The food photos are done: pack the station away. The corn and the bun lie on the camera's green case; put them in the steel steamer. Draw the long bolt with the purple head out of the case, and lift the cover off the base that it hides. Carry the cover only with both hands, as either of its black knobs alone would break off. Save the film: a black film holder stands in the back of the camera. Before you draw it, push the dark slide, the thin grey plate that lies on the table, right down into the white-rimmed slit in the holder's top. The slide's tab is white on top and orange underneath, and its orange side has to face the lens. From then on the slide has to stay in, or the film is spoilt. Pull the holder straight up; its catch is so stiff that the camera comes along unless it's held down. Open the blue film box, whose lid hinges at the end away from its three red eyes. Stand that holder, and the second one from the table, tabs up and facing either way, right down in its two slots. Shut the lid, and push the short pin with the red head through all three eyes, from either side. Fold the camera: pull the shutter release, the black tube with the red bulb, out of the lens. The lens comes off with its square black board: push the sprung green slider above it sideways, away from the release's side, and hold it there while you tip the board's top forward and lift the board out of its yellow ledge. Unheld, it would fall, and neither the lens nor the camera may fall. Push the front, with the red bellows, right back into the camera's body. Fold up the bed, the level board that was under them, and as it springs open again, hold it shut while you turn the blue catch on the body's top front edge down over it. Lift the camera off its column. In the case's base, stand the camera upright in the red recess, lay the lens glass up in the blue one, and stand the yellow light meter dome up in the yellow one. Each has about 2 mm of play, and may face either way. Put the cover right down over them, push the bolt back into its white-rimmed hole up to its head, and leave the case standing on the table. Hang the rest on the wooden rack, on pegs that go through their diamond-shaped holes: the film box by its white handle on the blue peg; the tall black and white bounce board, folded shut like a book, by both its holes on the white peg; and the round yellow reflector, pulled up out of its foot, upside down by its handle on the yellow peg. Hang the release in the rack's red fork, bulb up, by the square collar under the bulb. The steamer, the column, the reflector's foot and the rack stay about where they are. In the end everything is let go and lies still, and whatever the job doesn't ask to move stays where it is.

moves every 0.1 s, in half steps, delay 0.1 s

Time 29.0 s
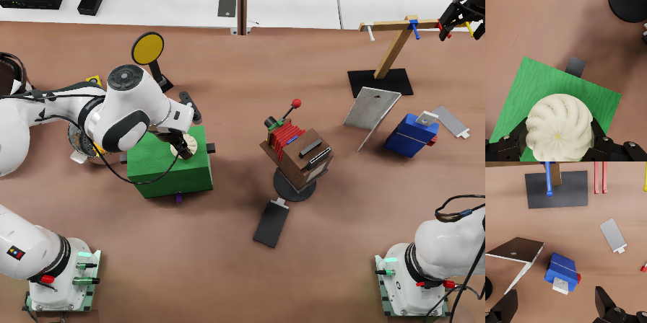C565 R646671415501600491600499506090e631606304 L459718360517598509548499413068e369602280

R480518483502466502500 L441466534502524498490
R479516481504466502500 L429478540502524498490
R481516479504468502500 L427486540502522498490
R481516479504466502500 L421492540502522498490
R485512478504474502500 L437494530502518498490
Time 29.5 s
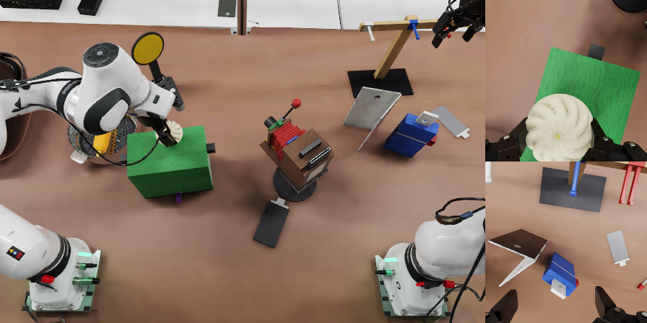C565 R643675415501600492597501526090e631606302 L448713368519598507539499408068e365602278

R483512480504474502500 L431494532504518500490
R483514480504472502500 L427494534504518500490
R479516481504468502500 L415494542504520500490
R483514482504474502500 L429494534504516498490
R481514481504474502500 L427496536504516498490
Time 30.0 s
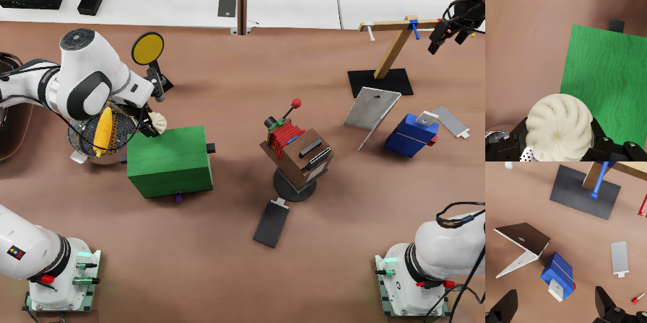C565 R640678413501600493591502542090e630605300 L435712375519598504531498405068e363602279

R481514481504470502500 L425496536504516500490
R479516481504468502500 L417496542504518500490
R483512480504474502500 L433494534504514500490
R483512480504474502500 L433498538504516498490
R483514480504472502500 L433500542504516498490
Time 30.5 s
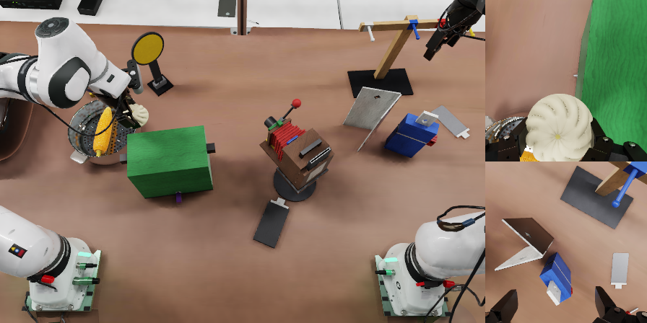C565 R637681412501600493583503556090e630604297 L422713382519598503524499403068e361602280

R479516481504468502500 L423504548504518498490
R481512483504474500500 L437504542504516500490
R481514483504474500500 L439516546502516500490
R481514481504470500500 L439528550502518500490
R481516481504466502500 L432538556500520500490
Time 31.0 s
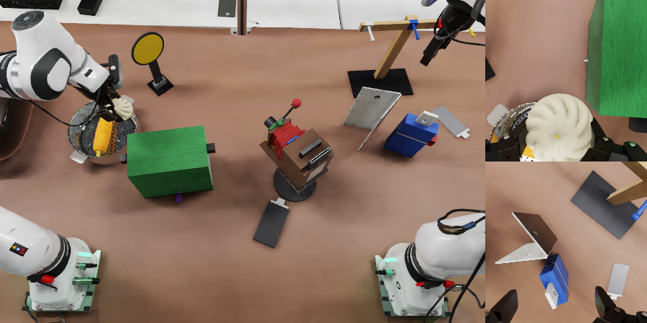C565 R634683411500600494572504569090e629604296 L409714388521598503517500401068e360602281

R487512480504474500500 L445534552500518502490
R487512480504474500500 L457552549502516502490
R485512480504472500500 L469568545502516502490
R481514481504468500500 L469586545504516500490
R485512482504474500500 L477574541504512498490
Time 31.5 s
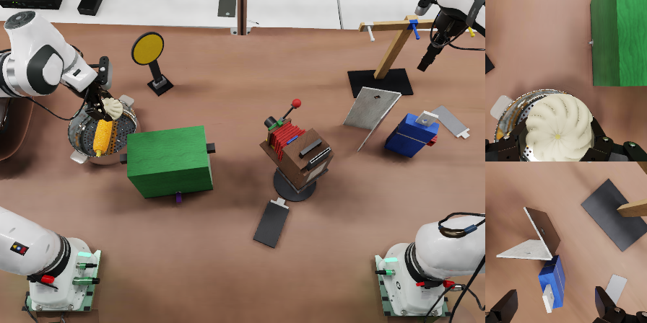C565 R632686410500600495559504581090e629604294 L399721393520598500509499400068e361601288

R485512482504474500500 L481580537504512498490
R485512480504470500500 L489584532504510496490
R483514480504468500500 L493592532504510494490
R487512480504474500500 L495578528504508492490
R485514480504472500500 L495584526504508494490
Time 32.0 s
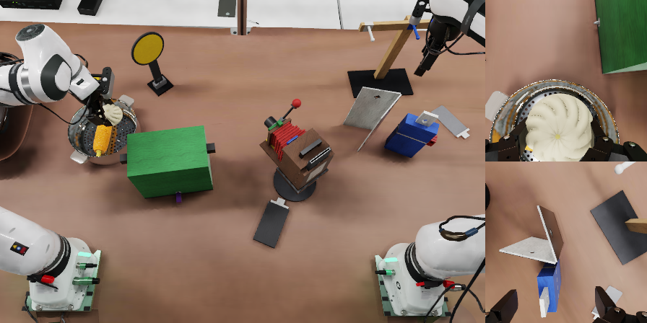C565 R629689409500600495545504589090e629604292 L395735396519598499502499400068e366602300

R483514480504468500500 L495590524504506494490
R481516481504466500500 L497590524504506494490
R479518479504462500500 L499600522504504496490
R477520477506458500500 L499604522506504496490
R481516479506464500500 L503586522506502498490
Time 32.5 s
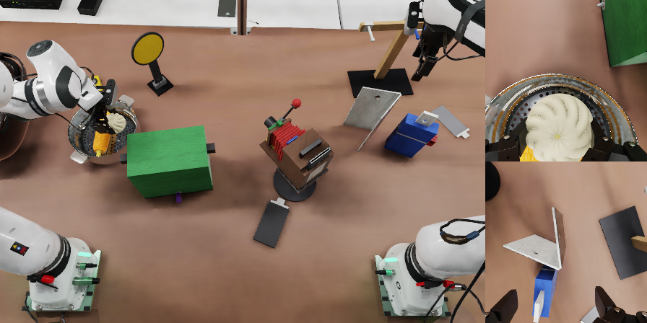C565 R625692407500600496526504597090e629603291 L393750397520598498499498400068e371605312

R479518477504462500500 L505586522
R477520477504456500500 L507586522
R475524477506450500500 L507584522506502496490
R473526475506448500500 L503582520
R473532473506448500500 L499562520
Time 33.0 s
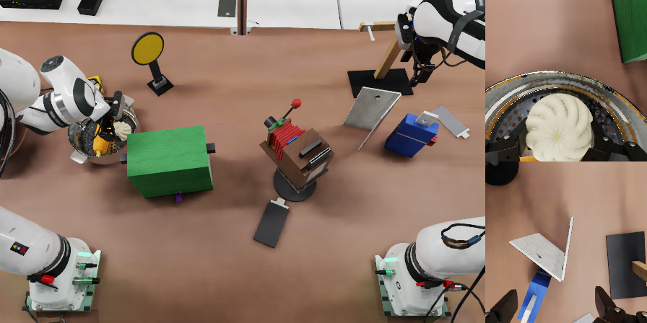C565 R621696406500600498499502600090e629603289 L394764398521598498498498400068e376610323

R473536473506448500500 L495540518
R481528477504462500500 L497522518
R489528480504476500500 L496510516506498498490
R498526484504484500500 L496508514506498498490
R500526486504488500500 L496508512506498498490
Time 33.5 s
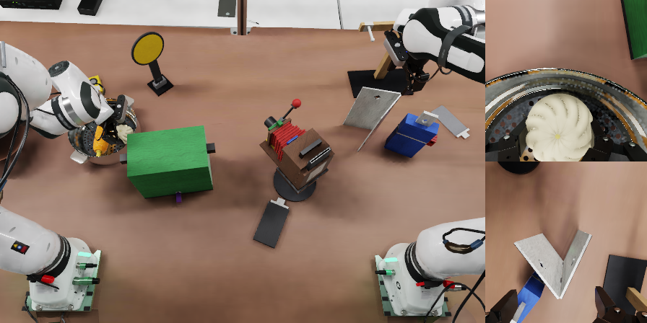C565 R617703403500600499475501597090e628603288 L394770399520598498498498400068e378613328

R500524488504492500500 L496510510
R500522488502492500500 L498510506
R500520490502494500500 L498508502
R498520492502494500500 L500504502
R498520494502494500500
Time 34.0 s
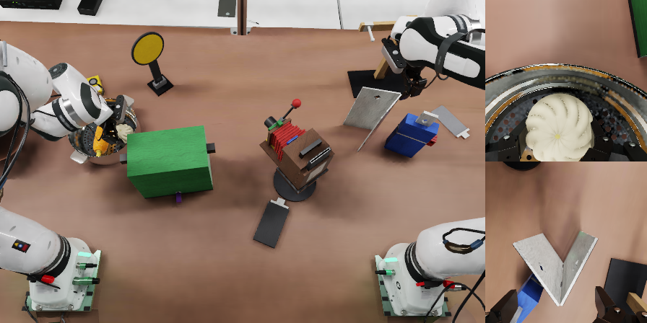C565 R617707403500600499472501596090e628603288 L393771400521598500498500400068e378613329

R498518494502494500500
R498514494502494500500
R500510496
R500506498
R500504498
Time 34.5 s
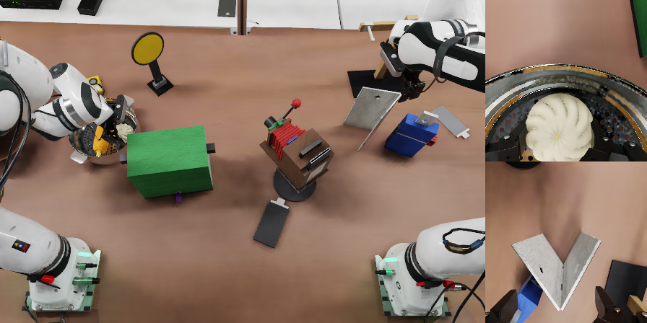C565 R616709402500600499471501596090e628603288 L393771400521598500498501400068e378614330

R500504498
R500504498
R500504496
R502502496
hold
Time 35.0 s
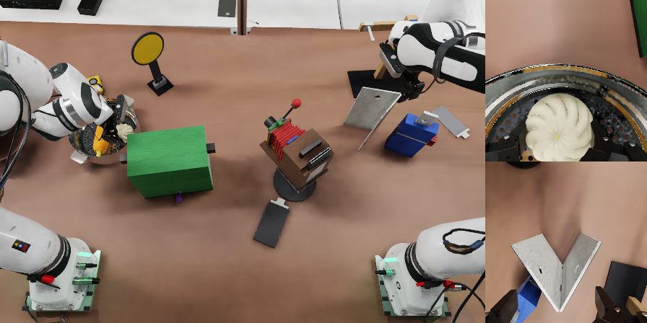C565 R616710402500600500469500595090e628603288 L393771400521598500498501400068e378614330

hold
R502496498
R502496498
R502496498
hold
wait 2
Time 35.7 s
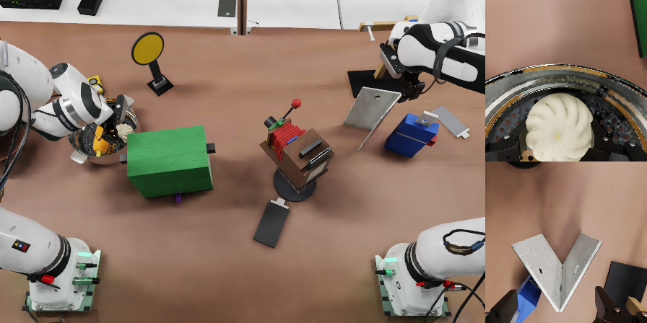C565 R616710402500600500469500595090e629603287 L393771400521598500498501400068e378614330

hold
hold
hold
hold
R500518500 L500500498498500500516
R502534502 L500500498498500500516
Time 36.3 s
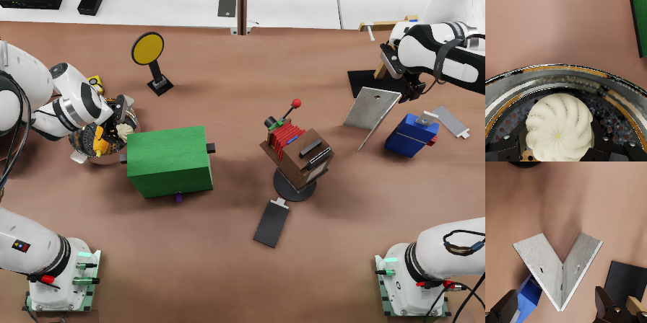C565 R616710402500600500469500595090e629603287 L393771400521598500498501400068e378614330

R502550502 L500500498498500500516
R502558504 L500500500500500500511
R500564508 L500472500
R500566510 L500446500
R500556512 L500420500
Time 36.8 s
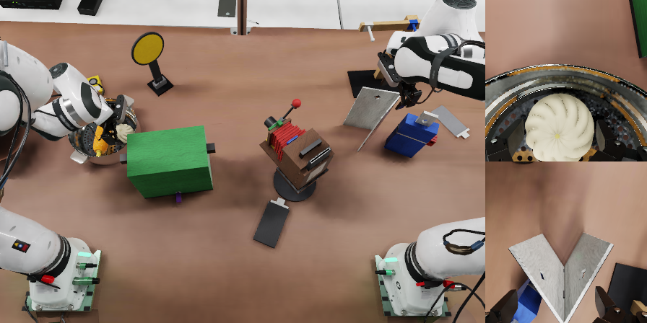C565 R617717400500600501469499595090e629603288 L393770400521598500498501400084e378613329

R500544512 L500402498
R500528514 L500420492
R500520510 L498426486
R500514510 L493436480
R500512510 L491442480
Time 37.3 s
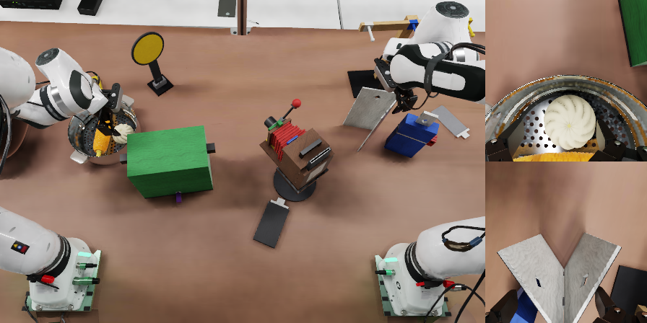C565 R617722401500600501469499595090e628603291 L394758402523597500498501400084e375608321

R500512510 L491454480
R500512510 L491458482
R498510510 L491464482
R498508510 L491466482
R498504510 L492466484
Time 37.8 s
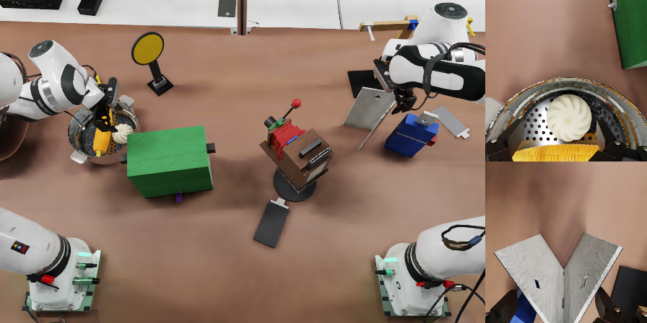C565 R617723401500600500469500595090e628603292 L394751402523597500497501400084e372606315

R498498508 L492468484
R498494508 L492468484
R500494506 L490470484
R500496502 L490472484
L490478484
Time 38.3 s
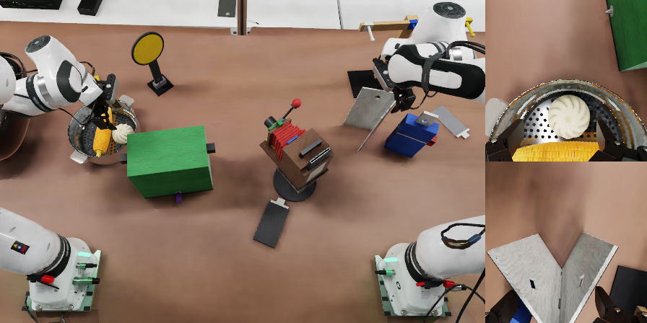C565 R617724402500600501469499595090e628604293 L395747402523597500497501400084e371605312

R500500496 L488484484
R500500496498500498460 L488488484
R500500496498500498460 L488490484
R500500496498500498460 L488490486
R500500498498502498460 L488490486
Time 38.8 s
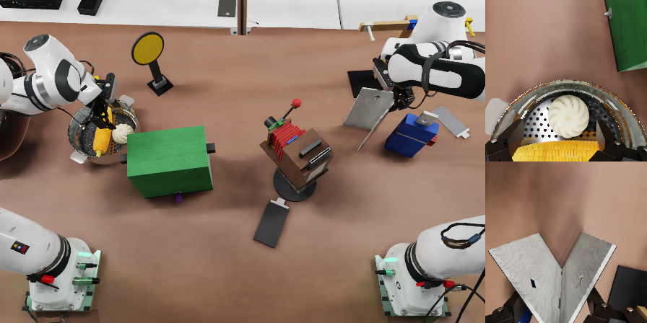C565 R617723402500600500469500595065e628604293 L395746402523597500497501400084e370605311

R498502496498502500460 L492490488
R498502498500502500460 L494492490
R498502496500502500463 L496494494
R498502498500502500479
R500502498500502500489
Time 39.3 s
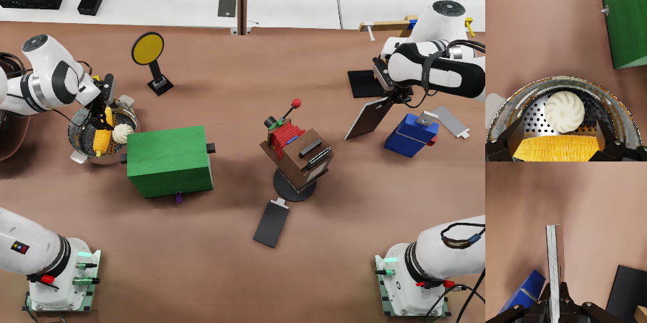C565 R617723402500600500469500595011e628604293 L393744400521598500498501400084e369604308

R500502498500502500489 L500504502
R500502498500500500489 L500504504
L500504504
L500504504
L500504504
L500504504
L500504504
L500504504
L500504504
L500504504
L500504504
L500504504
L500504504
L500502504
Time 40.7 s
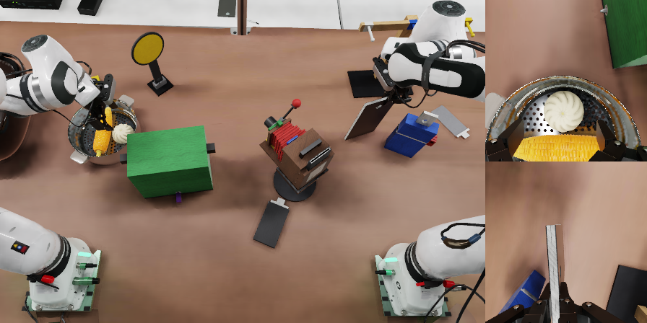C565 R617723402500600500469500595011e628604293 L393744399521598500498501400084e369604308

L500500506
L500500506
L500500504
hold
hold
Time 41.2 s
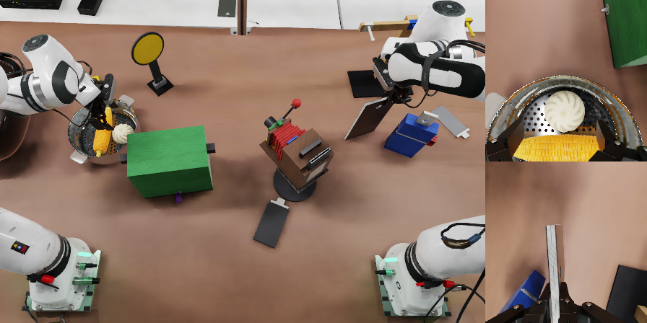C565 R617723402500600500469500595011e628604293 L393744400521598500498501400084e369604309

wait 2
R498472502
R498442506500502500490
R491414540500512500490
R486388578502522502490
R483374613504530502490
R482378633504534502490
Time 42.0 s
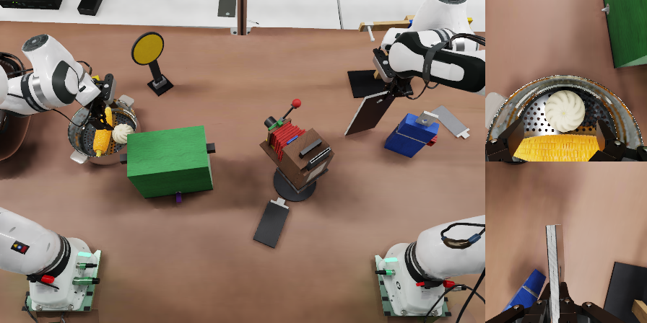C565 R615715406501600499474501597011e627604294 L393745400521598500498501400084e369604309

R482402631502530502490
R483426621500524504490
R487444602498520504490
R488452584498516504490
R490458562500512504490
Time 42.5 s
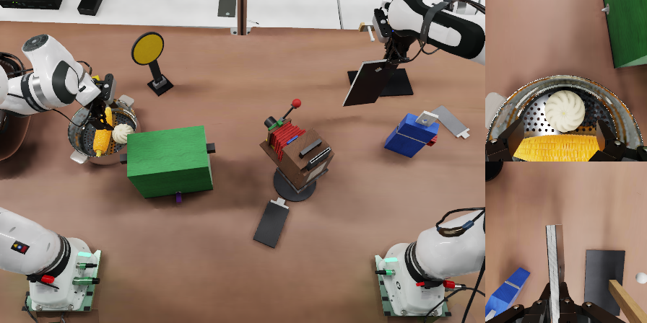C565 R613702423501600500490500599011e626607305 L393745400521598500498501400084e369604309

R491460552500508504490
R493462546502506506490
R493462542502506506490
R493464540502504506490
R493466538500504506490
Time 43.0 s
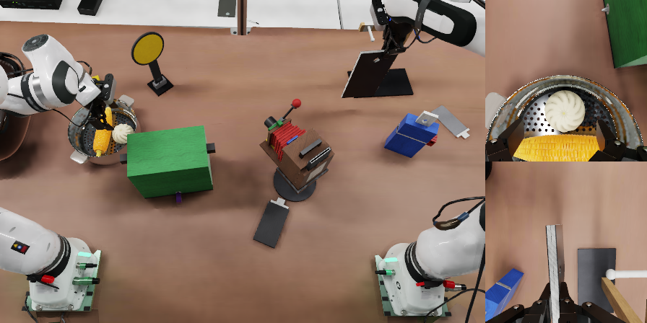C565 R612701430502600499493501600011e625609312 L393745400521598500498501400084e369604309

R493466538500504506490
R493466538502504506490
R493466538502504506490
R493468530502504506490
R493468522502504506490
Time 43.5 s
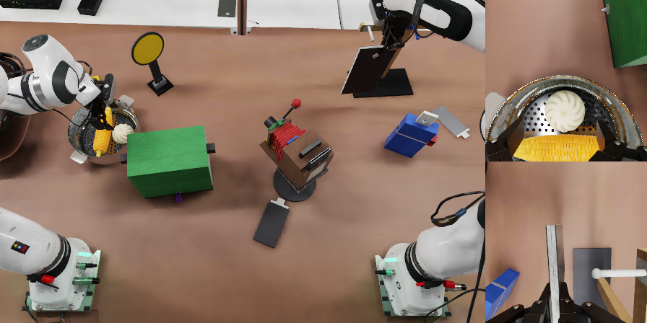C565 R612700434502600499493501600011e624611316 L393745400521598500498501400084e369604309

R495468518502504506490
R494468516502504506490
R494468514502504506490
R494468514502504506490
R494472512500504506490
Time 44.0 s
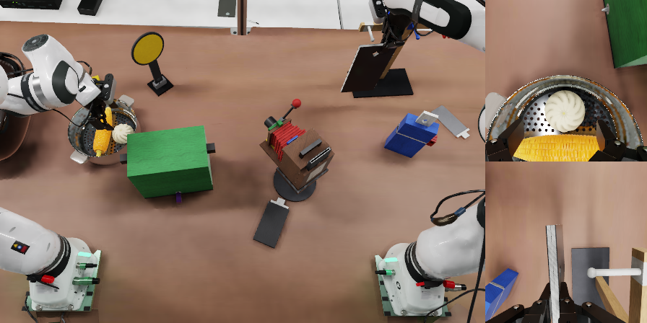C565 R612699435502600499494501600011e624611317 L393745400521598500498501400084e369604309

R494482510
R496494506
R498502504
R500506502
R500504500
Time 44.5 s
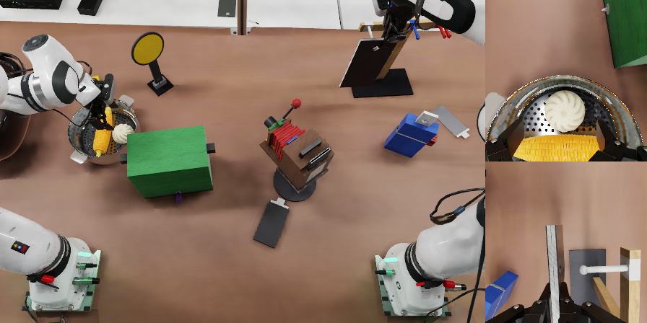C565 R611696437499600500495500600011e624612318 L393745400521598500498501400084e369604309

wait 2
R500496498
R500496498
R502498496
R502498496
R500498496
R500498496
R500498496
R500498496
R500498496
R500498496
hold
R498498504
R498498510502498498490
R498498512
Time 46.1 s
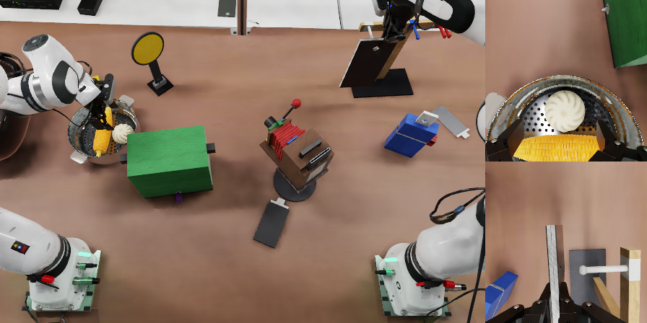C565 R611696437499600499496501600011e624612318 L393745400521598500498501400084e369604309

R499498518
R499500524
R499502528
R499506528
R499508526
R501510522
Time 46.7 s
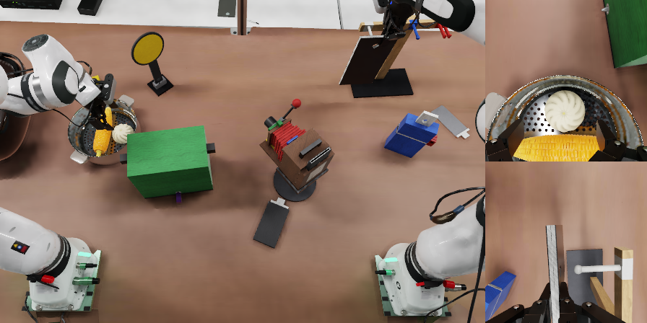C565 R611695439499600501495499600011e624612319 L393745400521598500498501400084e369604309

R501510518
R500510516
R500510516
R500508514
R502506512
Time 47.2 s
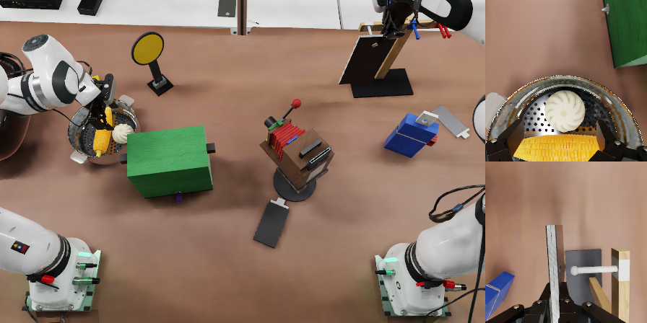C565 R611696440499600500495500600011e624613320 L393745400521598500498501400084e369604309

R502502506
R504500502
R504498500
R504498498
R504498498
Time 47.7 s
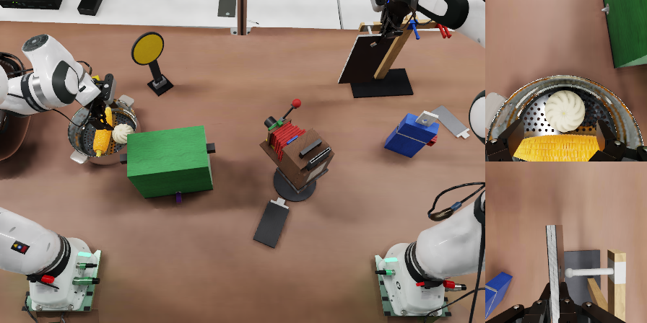C565 R610696442499600500495500600011e624614322 L393745400521598500498501400084e369604309

R504498496
R504498496
R504498496
R504498496
R502498496
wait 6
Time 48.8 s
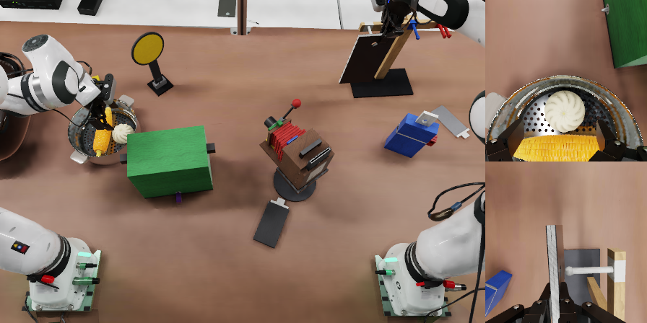C565 R611696442500600500495500600011e624614322 L393745400521598500498501400084e369604309

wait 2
R500504498
R500504498
R500504502
R500504508
R500504514
R501504520
R499504526
R497504532
R497504534
R497504534
R497504530
R499504526
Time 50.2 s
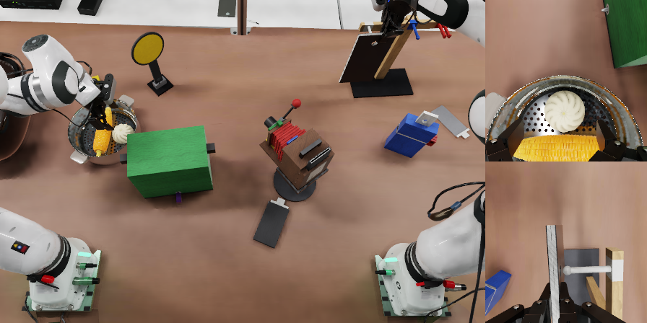C565 R611696442500600500495500600011e623614322 L393744400521598500498501400084e369604309

R499502524
R499502524
R499500522
R499500518
R498498512
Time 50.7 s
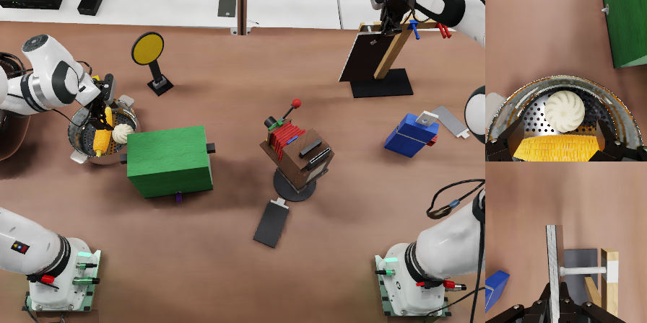C565 R611697445500600500495500600011e623616324 L393744400521598500498501400084e369604309

R500496506
R500496500
R500496496
R502498496
R502500494
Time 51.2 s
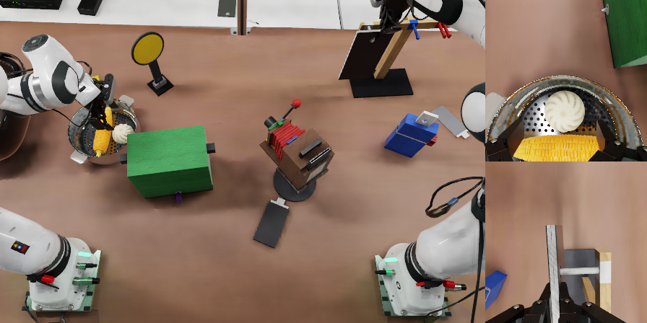C565 R611697446500600500495500600011e623617326 L393744400521598500498501400084e369604309

R502500494
R500500494
R500500494
R500500494
R500500494
R500500494
R500500494
R500500494
R498500494
R498500496
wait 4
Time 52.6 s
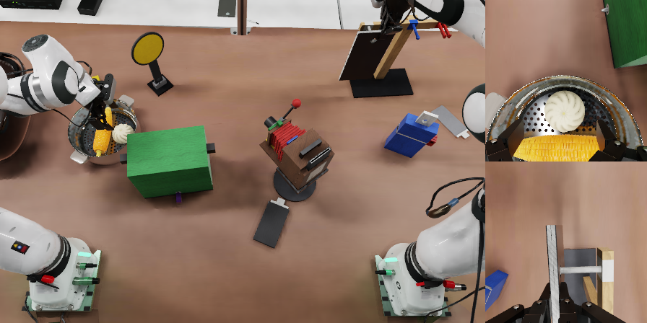C565 R611696445500600500495500600011e623616326 L393744400521598500498501400084e369604309

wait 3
R500500512
R499500522
R497498530
R497498536
R495500540
R495504542
R497506542
R497506536
R497508532
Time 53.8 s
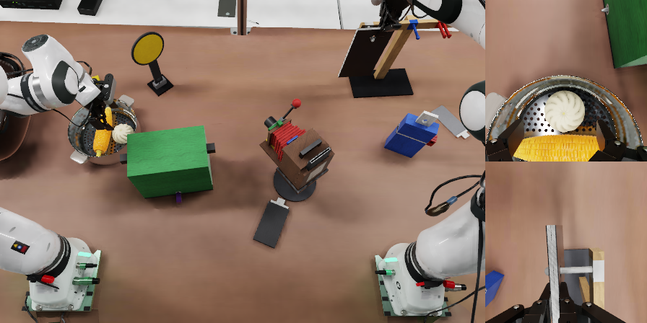C565 R611696449500600501495499600011e623618328 L393744400521598500498501400084e369604309

R497512528
R497510524
R497506522
R497504520
R497502518
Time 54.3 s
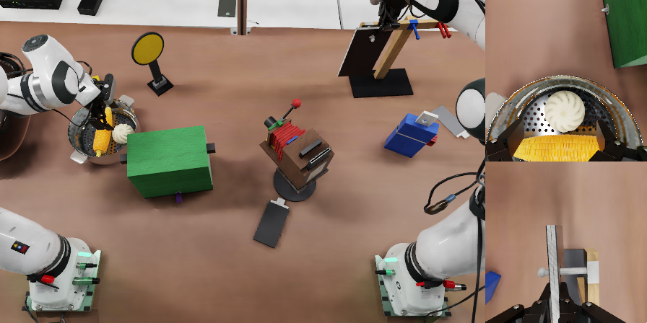C565 R611698450500600501495499600011e623619330 L393744400521598500498501400084e369604309

R497502518
R496502516
R497500518
R497498518
R498496514
